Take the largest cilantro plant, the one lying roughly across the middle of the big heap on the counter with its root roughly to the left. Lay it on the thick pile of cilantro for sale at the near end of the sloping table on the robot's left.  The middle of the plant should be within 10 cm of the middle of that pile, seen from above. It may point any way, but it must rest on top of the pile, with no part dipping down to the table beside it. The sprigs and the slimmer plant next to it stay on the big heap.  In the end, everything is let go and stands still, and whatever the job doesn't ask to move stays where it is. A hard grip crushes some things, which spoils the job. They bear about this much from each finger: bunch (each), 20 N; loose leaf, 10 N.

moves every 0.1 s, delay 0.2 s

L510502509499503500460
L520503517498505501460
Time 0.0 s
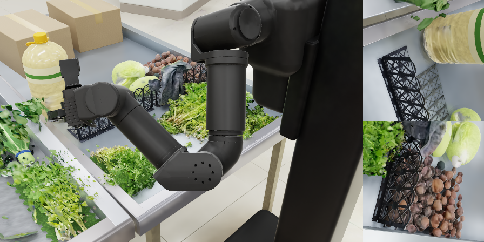C534 R563653600432560541552501585108e644637507 L424650474474558577595500532106e514635397

L535506530496511501460
L544509538495515501465
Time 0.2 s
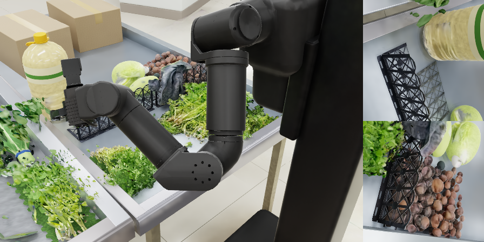C534 R563653600432560541552501585108e644637507 L427651477476559577596501529087e514634396

L550511542493517502481
L551512543493518502490
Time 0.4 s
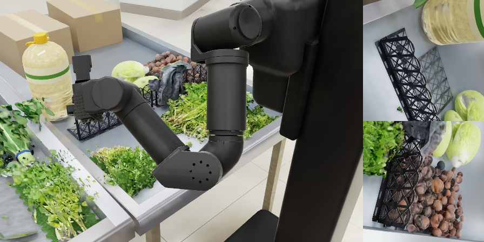C534 R563653600432560541552501585108e644637507 L437653487485563577599503517058e513633395

L553513544493520502500
L551513543492521502500
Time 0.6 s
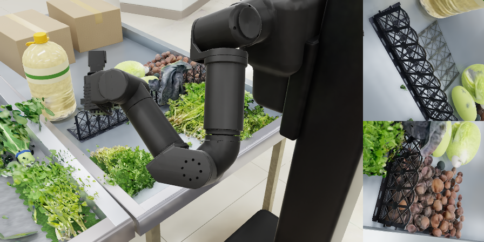C534 R563653600432560541552501585108e644637507 L445655494492565575600505507053e510632395

L551514543492522502500
L550515542493522503500
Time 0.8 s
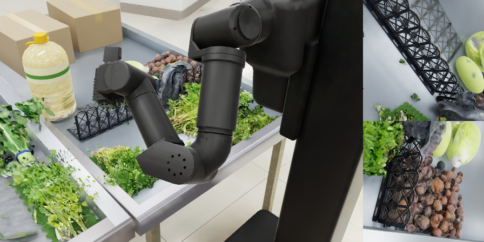C534 R563653600432560541552501585108e644637507 L455658503502570572600505492052e503631396

L550518542492522503500
L549519541492521502500
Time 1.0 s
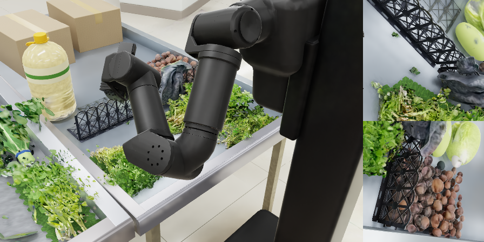C534 R563653600432560541552501585108e644637507 L465661512512573567597506476052e494629399

L547520541493521502500
L547522541493521503500
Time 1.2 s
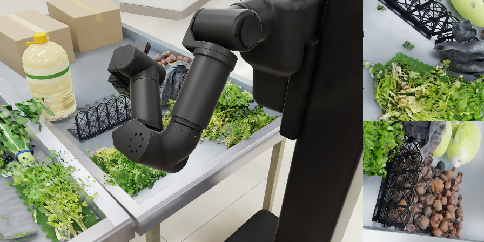C534 R563653600432560541552501585108e644637507 L477666522522578558591505459052e484628409

L546525540493520503500
L547526540493519502500
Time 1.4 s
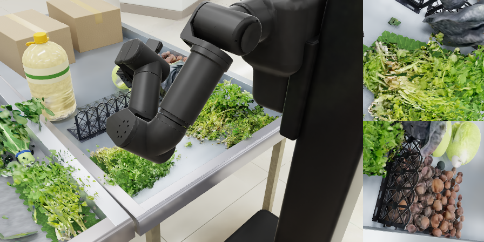C534 R563653600432560541552501585108e644637507 L486671531529581551584504446052e479629420

L544530538493518502500
L542532536494516503500
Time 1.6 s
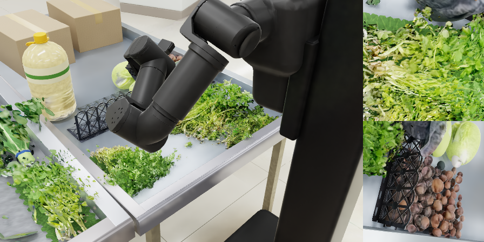C534 R563653600432560541552501585108e644637507 L495677539534584542576502435052e477629432

L535533529496511502500
L529531524498506501500
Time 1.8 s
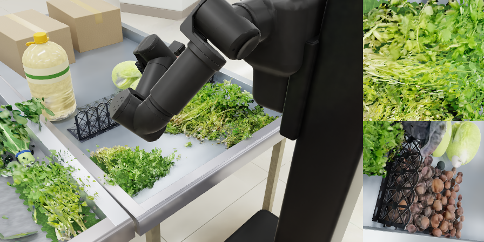C534 R563653600432560541552501585108e644637507 L501682545536586537570501429052e477630439

L518527516
L514521510
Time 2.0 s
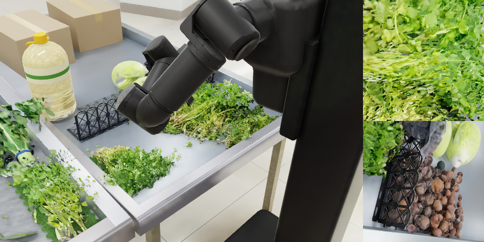C534 R563653600432560541552501585108e644637507 L507688550537586534567500426052e480631446

L506512504
L503505500
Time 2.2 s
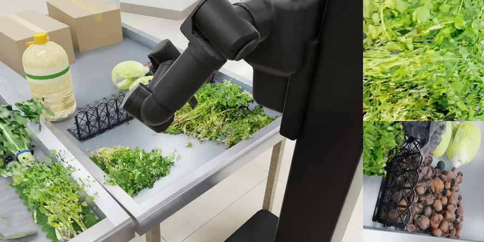C534 R563653600432560541552501585108e644637507 L510692553537587534567501425052e482632449

hold
hold
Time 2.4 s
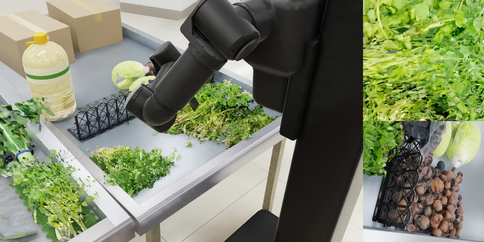C534 R563653600432560541552501585108e644637507 L510693553537587533567500425052e483633450

L505511504500505500500
L510521508500509500500
L513527508499506500500
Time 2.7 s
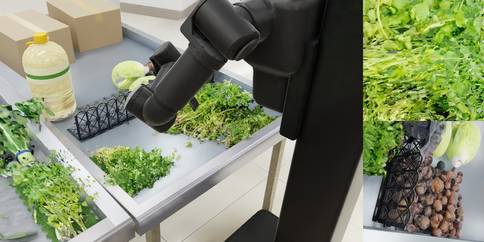C534 R563653600432560541552501585108e644637507 L511694553538586533564501424052e483633451

L513527508
L511521506
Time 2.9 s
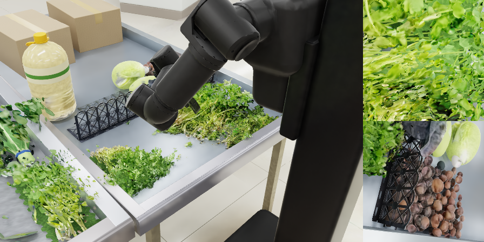C534 R563653600432560541552501585108e644637507 L514701556540587531560500420052e485634454

L508516503
L503508502500501500495
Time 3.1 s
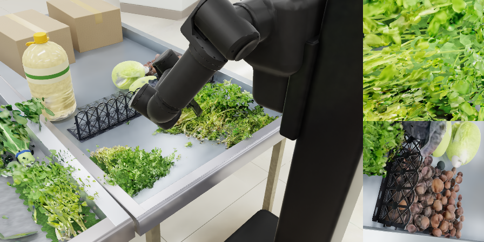C534 R563653600432560541552501585108e644637507 L516704557540587530560500420052e486634455

L502503500500501500495
L500501499500500500490
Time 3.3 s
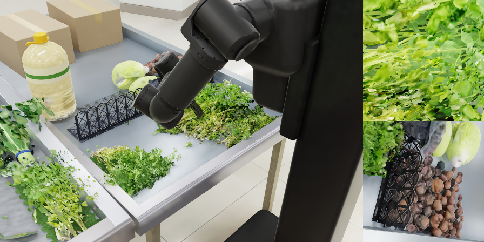C534 R563653600432560541552501585108e644637507 L516706558540587530560500420051e487634456

L501500500500500500490
L501500500500500500490
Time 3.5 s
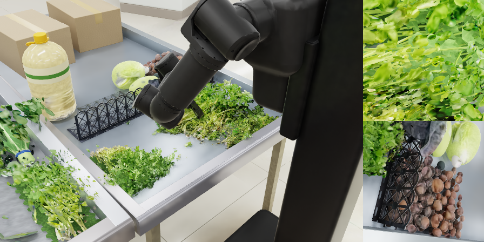C534 R563653600432560541552501585108e644637507 L516706558540587530560500420046e488635456

L500500500500500500490
L500500500500500500490
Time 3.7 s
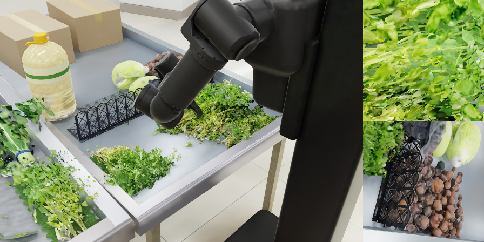C534 R563653600432560541552501585108e644637507 L516706558540587530560500420040e488635456

L500500500500500500490
L500500500500500500490
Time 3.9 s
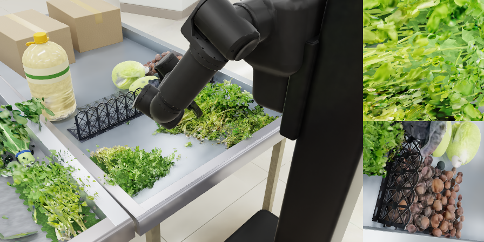C534 R563653600432560541552501585108e644637507 L516706558540587530560500420032e488635456

L500500500500500500490
L500500500500500500490
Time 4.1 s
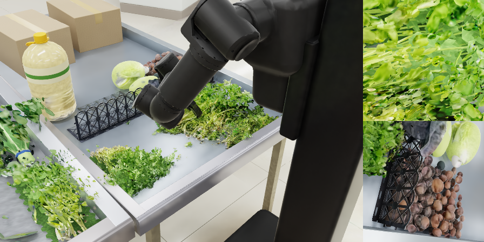C534 R563653600432560541552501585108e644637507 L516706558540587530560500420026e488635456

L500500500500500500490
L501500500500500500490
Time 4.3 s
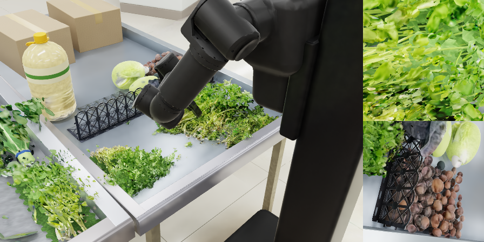C534 R563653600432560541552501585108e644637507 L516706558540587530560500420024e488635456

L501500500500500500490
L501500500500500500491
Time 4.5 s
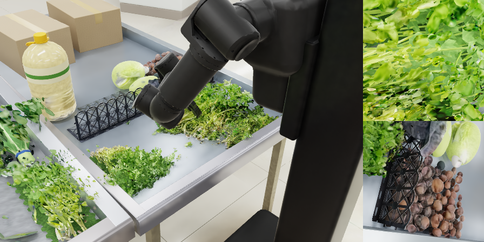C534 R563653600432560541552501585108e644637507 L516706558540587530560500420022e488635456

L500500500500500500495
L500500500500500500495
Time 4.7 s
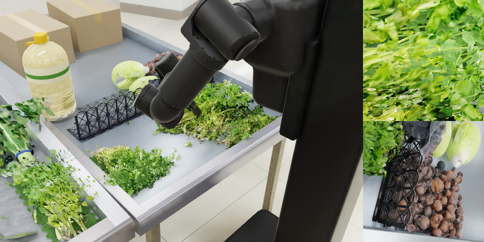C534 R563653600432560541552501585108e644637507 L516706558540587530560500420021e488635456

L500493500500500500495
L500485499500500500505
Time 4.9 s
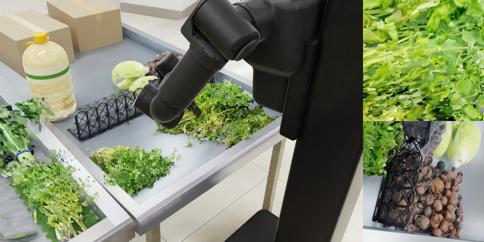C534 R563653600432560541552501585108e644637507 L516706558540587530560500420021e488635456

L497471499
L493462499
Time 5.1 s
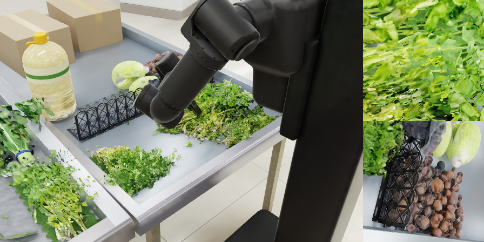C534 R563653600432560541552501585108e644637507 L517704557541587529560499420021e487634456

L489454499e480487499
L487451496e478485499
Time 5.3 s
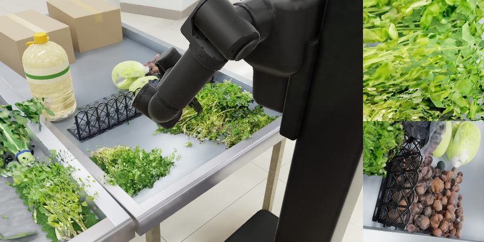C534 R563653600432560541552501585108e644637507 L516694556541587529560499420020e484632455

L487458496
L489466497
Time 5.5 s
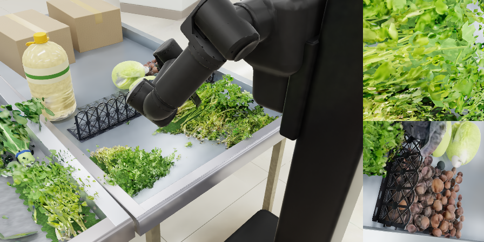C534 R563653600432560541552501585108e644637507 L514687555540587529560499420020e481631455

L492481499
L496492501
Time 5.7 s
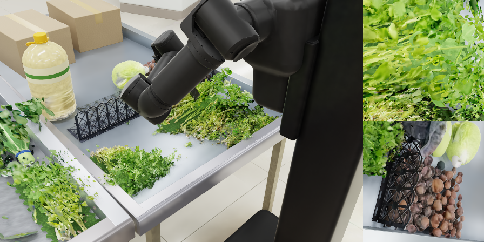C534 R563653600432560541552501585108e644637507 L513681554540587529560499420020e478628454

L499498500
hold
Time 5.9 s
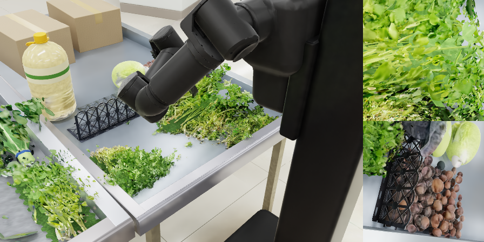C534 R563653600432560541552501585108e644637507 L512679554540587530560500420020e477628454

hold
hold
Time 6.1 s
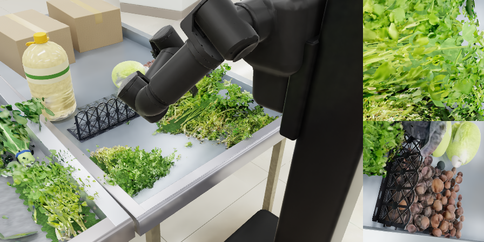C534 R563653600432560541552501585108e644637507 L512679554540587530560500420020e477628454

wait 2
L493493492500497500500
L486487484500495500500
L476482472501490500500
L470479463501487500500
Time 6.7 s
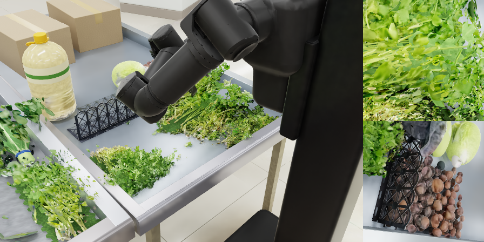C534 R563653600432560541552501585108e644637507 L509676551539587531563500422020e476627450

L465479457501485500500
L464480455502483499500
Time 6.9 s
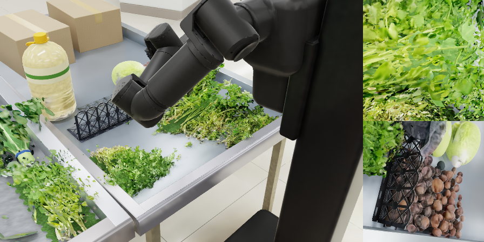C534 R563653600432560541552501585108e644637507 L501671541535587536572501430020e473626440

L463484453502481499500
L463487452501481500500
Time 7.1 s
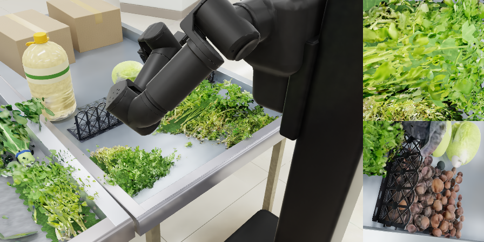C534 R563653600432560541552501585108e644637507 L495667534531586540578501438020e473626432

L463489452501481500500
L462490452502480500500
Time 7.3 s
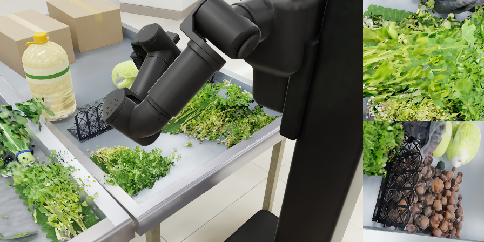C534 R563653600432560541552501585108e644637507 L488664524525586545586501449020e475626421

L461492451501479499500
L461493450501478499500
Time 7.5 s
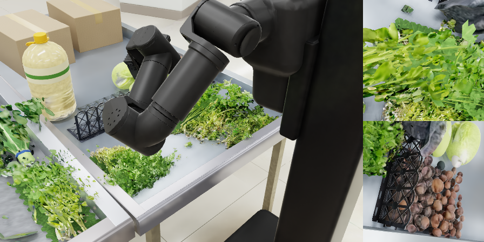C534 R563653600432560541552501585108e644637507 L480662514519585550592502461020e479625411

L461495449501478500500
L461496449501478500500
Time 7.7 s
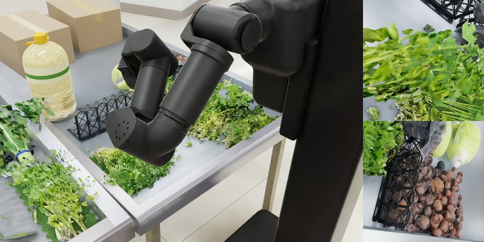C534 R563653600432560541552501585108e644637507 L470660502509584553598502480020e488626399

L460498449501478499500
L459498449501478500500e543507482
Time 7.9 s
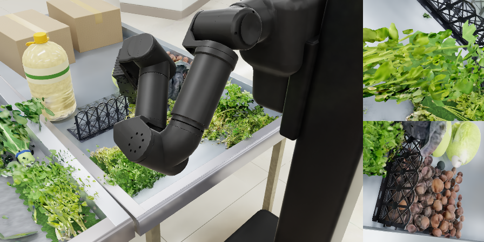C534 R563653600432560541552501585108e644637507 L463659492501583555600502495020e496626393

L459499449501478500500e540508489
L461502450501478499500
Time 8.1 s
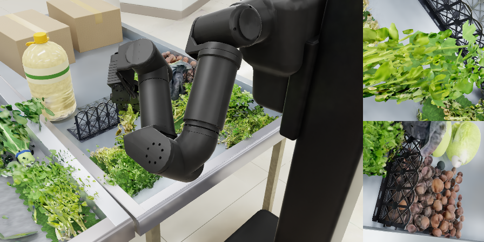C534 R563653600432560541552501585108e644637507 L457658484494583556600502507020e503627391

L459503448501478500500
L459504448501479500500
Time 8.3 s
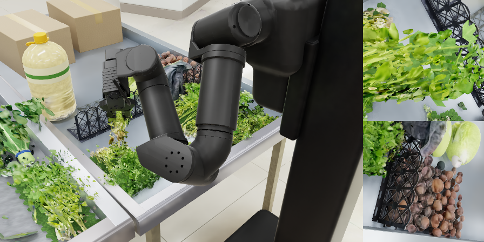C534 R563653600432560541552501585108e644637507 L449658474487582555598501522020e510628389

L459506448501480500500
L459507449501481500500
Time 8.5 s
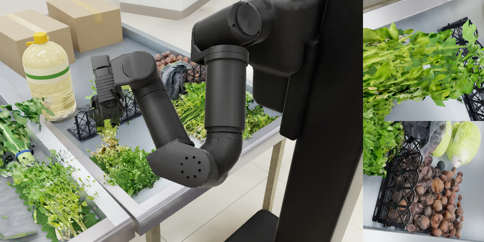C534 R563653600432560541552501585108e644637507 L439659461477582553592501539020e516630390

L460512450501481499500
L460515451501482500500
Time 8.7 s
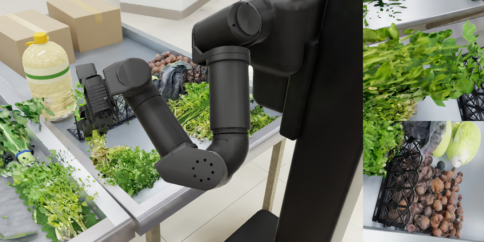C534 R563653600432560541552501585108e644637507 L433660453472581551588501548020e517631390

L465522456501485500500
L469527460501487499500
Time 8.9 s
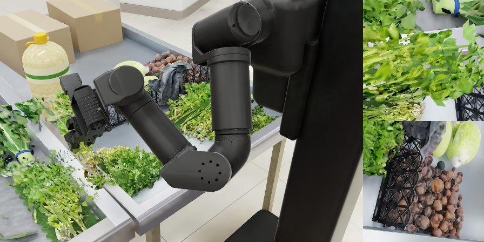C534 R563653600432560541552501585108e644637507 L426662443465581547581501559020e519632392

L478533471501493499500
L484535480
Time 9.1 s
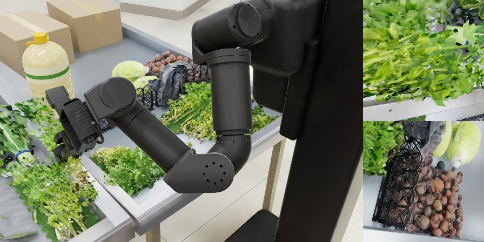C534 R563653600432560541552501585108e644637507 L418669433461581544575500566020e519634395

L493534488
L496530493
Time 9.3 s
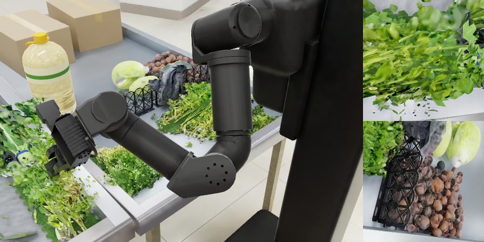C534 R563653600432560541552501585108e644637507 L416674430461581544575500567020e520635396

L499523497
L501518500
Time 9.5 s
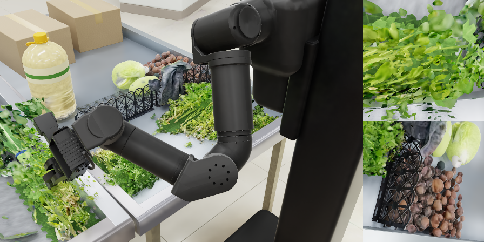C534 R563653600432560541552501585108e644637507 L415681428460581544574500567020e521636398

L501510501
L501504501
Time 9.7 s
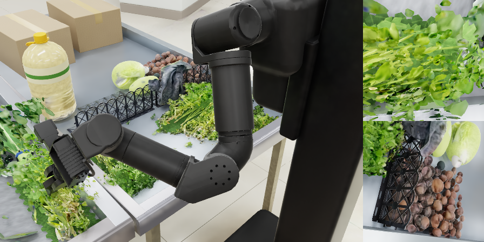C534 R563653600432560541552501585108e644637507 L415683428460581544574500567020e522637399

hold
hold
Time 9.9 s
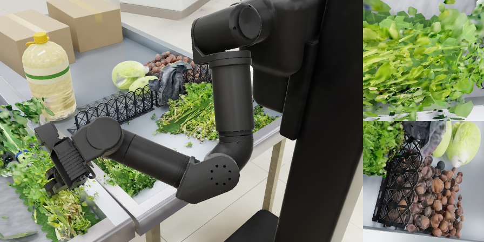C534 R563653600432560541552501585108e644637507 L415684428460581544574500567020e522637399

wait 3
L500501500500500500528
L500501500500500500528
